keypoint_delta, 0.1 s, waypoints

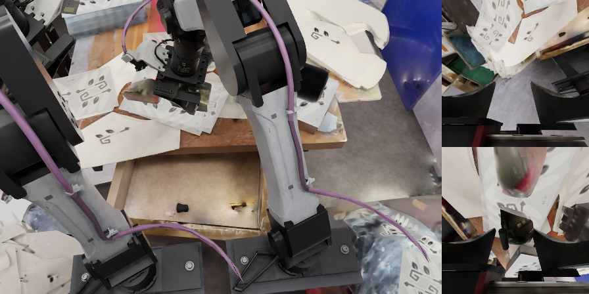R -68 660 506, -24 97 2, 15 1 99, 86. L -332 457 389, -1 98 20, 82 12 -55, 86. Camera 699, 0 87 49, 100 0 0

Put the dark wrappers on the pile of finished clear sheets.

R501470520498500496498500504 L500500500503502497496499502
